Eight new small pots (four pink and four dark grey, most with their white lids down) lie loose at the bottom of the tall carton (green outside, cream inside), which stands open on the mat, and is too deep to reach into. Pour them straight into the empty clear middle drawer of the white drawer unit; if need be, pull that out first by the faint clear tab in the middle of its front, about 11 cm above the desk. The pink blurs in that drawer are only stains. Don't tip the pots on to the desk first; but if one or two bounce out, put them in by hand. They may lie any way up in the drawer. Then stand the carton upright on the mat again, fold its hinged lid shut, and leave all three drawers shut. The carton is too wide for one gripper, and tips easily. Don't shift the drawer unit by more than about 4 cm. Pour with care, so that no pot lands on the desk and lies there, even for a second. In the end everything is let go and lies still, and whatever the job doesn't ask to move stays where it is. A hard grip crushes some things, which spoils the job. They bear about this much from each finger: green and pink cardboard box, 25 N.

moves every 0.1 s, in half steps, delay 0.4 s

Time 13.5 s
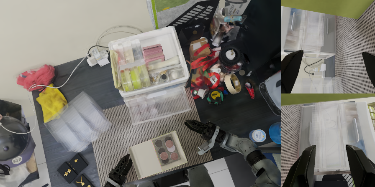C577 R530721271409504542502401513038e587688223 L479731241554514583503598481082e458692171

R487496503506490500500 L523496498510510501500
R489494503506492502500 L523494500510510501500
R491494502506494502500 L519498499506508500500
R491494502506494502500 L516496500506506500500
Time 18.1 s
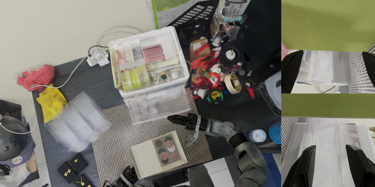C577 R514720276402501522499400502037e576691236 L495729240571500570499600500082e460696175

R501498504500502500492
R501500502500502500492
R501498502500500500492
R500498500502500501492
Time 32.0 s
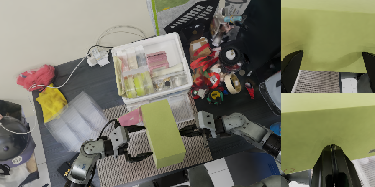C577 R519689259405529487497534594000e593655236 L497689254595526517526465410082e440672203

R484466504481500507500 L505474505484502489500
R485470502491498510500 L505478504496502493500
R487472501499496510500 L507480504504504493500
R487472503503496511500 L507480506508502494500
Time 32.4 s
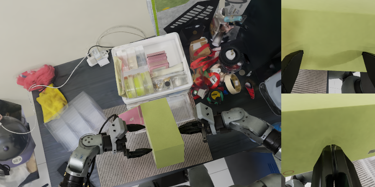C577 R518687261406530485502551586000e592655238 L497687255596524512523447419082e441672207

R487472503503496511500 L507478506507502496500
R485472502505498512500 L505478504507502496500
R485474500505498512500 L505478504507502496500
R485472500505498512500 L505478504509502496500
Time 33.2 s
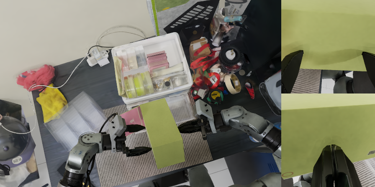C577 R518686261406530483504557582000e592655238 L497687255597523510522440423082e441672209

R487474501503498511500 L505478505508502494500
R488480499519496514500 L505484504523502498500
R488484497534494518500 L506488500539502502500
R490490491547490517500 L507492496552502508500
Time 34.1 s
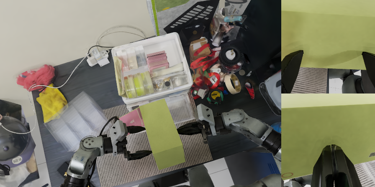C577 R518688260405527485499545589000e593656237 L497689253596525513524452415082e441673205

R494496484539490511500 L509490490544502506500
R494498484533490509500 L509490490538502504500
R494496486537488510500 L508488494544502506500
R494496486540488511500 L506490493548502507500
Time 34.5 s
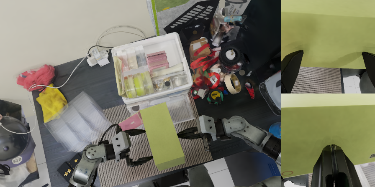C577 R519690257404526487493523597000e594657234 L498693250594527519526474407082e440674198

R494498486546486513500 L508492492556504509500
R494496490550486514500 L507488496557504512500
R494496492550486514500 L507488498557502512500
R494496490550486514500 L507488496557504512500
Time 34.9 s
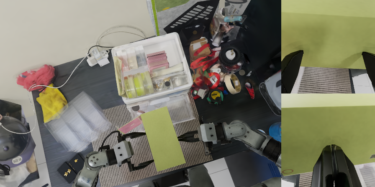C577 R520693254404526487489506599000e595659233 L499695248593528524528491404082e440675193

R494496492548488513500 L507488496557504510500
R494496492548488513500 L508488494557504512500
R494498490548490513500 L508490492555504511500
R495498488548490513500 L509494490555506511500
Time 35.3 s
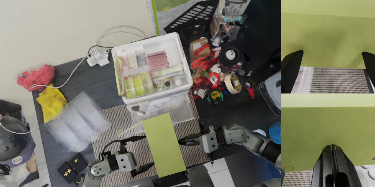C577 R520695252404525487483484597000e595662231 L499697246591528530527514405082e441677188

R495500486548494515500 L510496486555504513500
R495500482548494515500 L511498484552502514500
R495502480548496515500 L511500482551500518500
R495504480548498515500 L511500482551500518500
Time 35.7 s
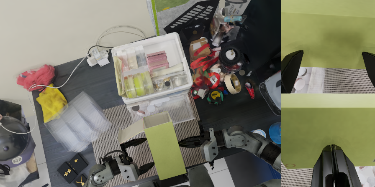C577 R520697251404525488479459589000e595666230 L499699245589526538526541412082e444681184

R495506480548498515500 L512504480550496520500
R495508482548498515500 L512506480550496520500e542528460
R494512484546498515500 L513510483549494520500
R494516486544500514500 L514512485547496519500
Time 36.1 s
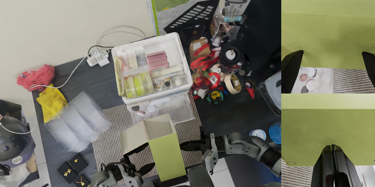C577 R521700249403523494480437575000e596670226 L499702243586523545522564426082e447684179

R494510484532496511500 L514510487534500513500
R494514486527496507500 L514512487528502510500
R494516486525496509500 L516516488527502507500
R494522486524498511500 L516520488529498508500
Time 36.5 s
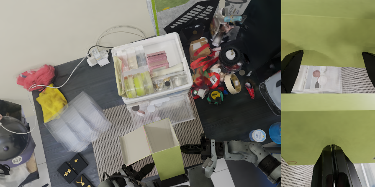C577 R521704247402518502486418556000e595676220 L500705241580521557517582446082e454689172

R494516484518496509500 L519514484523502506500
R492518483516496509500 L519514484520504503500
R492520485516496509500 L518518486520506503500
R491524487518496509500 L518524486522504502500
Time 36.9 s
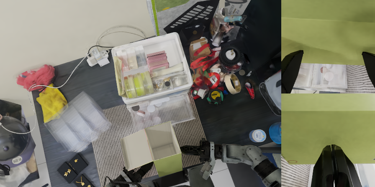C577 R521708247401514507490408538000e593682215 L499710241574517565511593464082e461693169

R492526485518496509500 L521524485522504502500
R491518487512496508500 L521518485516506502500
R490518491512498508500 L520518489514508502500
R490520493512498510500 L519520491515508500500
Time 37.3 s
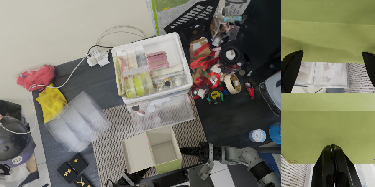C577 R521713246401510509493404527000e590686213 L499714241571513570507596475082e466696168

R489524495514498510500 L519526493515506500500
R490526493514498510500 L519530491515506500500
R490524493512498510500 L519526491513504499500
R487522494510498509500 L520526495511506499500
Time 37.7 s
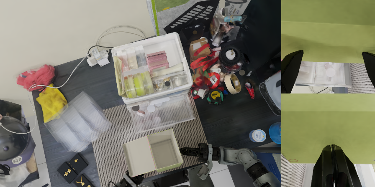C577 R521718246401508510494402517000e588689212 L499718241569508572504599485082e470698168

R486522498510498509500 L519528499511506499500
R485526500510498509500 L518530501511506499500
R487520496506498508500 L519524497507506496500
R490514493503498505500 L518516495503506497500e480498511
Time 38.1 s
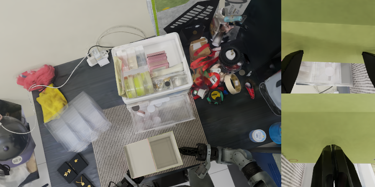C577 R521723246401504511497400508000e585692213 L499723241568504573501600494082e471699170

R490506493e500498515 L517510492501506496500e476494506
R496502499501500502500e504494516 L503506497499500498500
R504500501498504501500 L494506500498496499500
R503496503497504503500 L482500497500498500460
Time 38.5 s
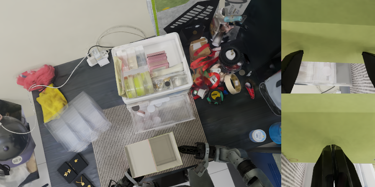C577 R521728247401502512499400502000e583694216 L499728242568501573499600500082e470701173

R503492505 L472498496500498500460
R500488506 L468496495500498500460e468484502
R500480506 L468490495501498498460e466482501
R498472506 L471488494501500498464
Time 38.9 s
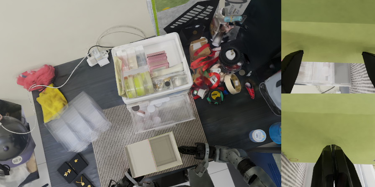C577 R521729247401502511498400501000e583693217 L499729242568500573499600501075e467700174

R498468508 L474484497501498496482
R496472507 L478488498
R495462509 L477472500
R495452509 L477454500
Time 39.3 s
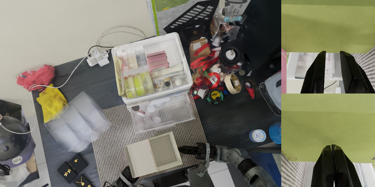C577 R522727247401502511498400501000e584692217 L494728240568501573498600500009e463697174

R495444509 L484440500
R493440510e522474502 L493430504
R493458509e515480504 L496450505
R494474507 L498472506
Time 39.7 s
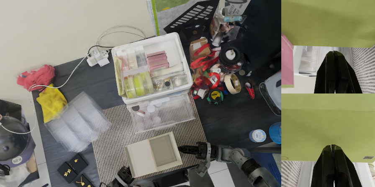C577 R522723247401502511498400501000e586690216 L490725240568500574499600501000e460695173

R495488503498504506500 L497492503
R499492504 L498496501
R499494504 L496498499
R499494504
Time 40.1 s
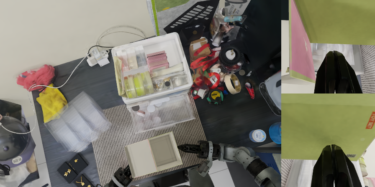C577 R521716248401502511498400501000e590686216 L489716240568500574500600501000e458691169

R499494504
R499496502
R498496501
hold
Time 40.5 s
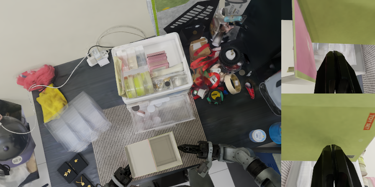C577 R521715248401501512499400502000e590686216 L489716240567500574499600501000e458691169

hold
hold
hold
L486476492
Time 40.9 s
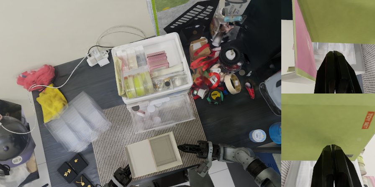C577 R521715249401500512500400502000e590686216 L488716240567500574499600501000e458691169

L471452484500498500500
L472428488
L482416499
L500412508498504499500
L514414510492510500500
L531420515484520500500
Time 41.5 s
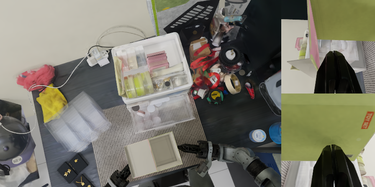C577 R521715249401500512500400502000e590686216 L485711238567501574499600500000e456687167

L541430518477526500500
L539450517477522500500
L533468515482516499500
L527480516484512500500
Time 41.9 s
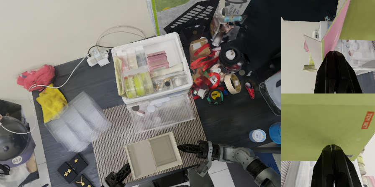C577 R521715249401500512500400502000e590686216 L486698238570505571498600495000e451677166

L525486513485514502500
L526492511482514503500
L526498511482514503500
L528502512480514505500
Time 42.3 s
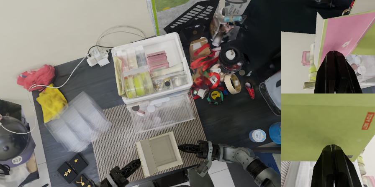C577 R521715249401500512500400502000e590686216 L493690240580514559495598483000e444669173

L525504509481512503500
L525512507478512504500
L525516507478512506500
L526518509477514508500
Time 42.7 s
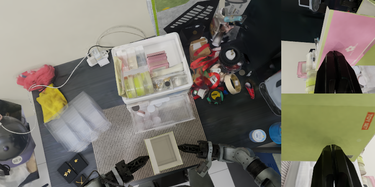C577 R521715249401500512500400502000e590686216 L498687242585521548490597476000e440664181

L519520507479512509500
L519522507481512509500
L518526509482512512500
L522526512482514512500
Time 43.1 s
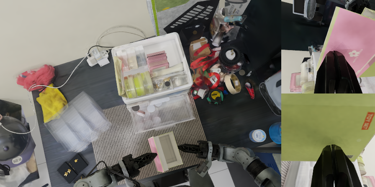C577 R521715249401500512500400502000e590686216 L503687244588526539485594470000e439665188

L520526512482512512500
L516528511484510512500
L514532510489508511500
L514532510491508510500
